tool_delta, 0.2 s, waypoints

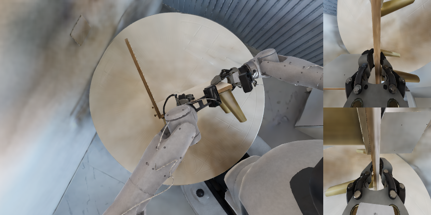R 208 1012 177, -92 0 -39, -37 -29 88, 13. L 93 929 99, 15 92 37, 39 29 -88, 13. Camera 1194, 0 100 9, 100 0 0

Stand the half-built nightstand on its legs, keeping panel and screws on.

R502502500500500499487 L503495496502501501487
